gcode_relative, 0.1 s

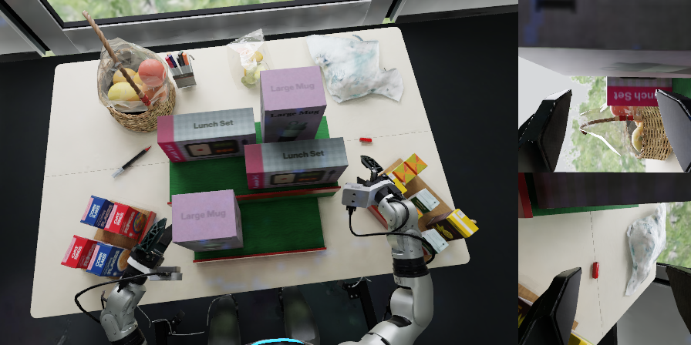R 412 -262 162, 80 18 -58, 59 -1 81, 62. L 305 206 214, 83 -56 0, -1 -1 -100, 62. Camera 177 5 926, 31 -1 -95, -9 -100 -1

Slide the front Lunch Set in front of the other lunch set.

T1 G91 G1 X0.0 Y0.1 Z-0.4 A0.0 B0.0 C0.0 S61.8
T2 G91 G1 X0.0 Y0.0 Z0.0 A0.0 B0.0 C0.0 S61.7
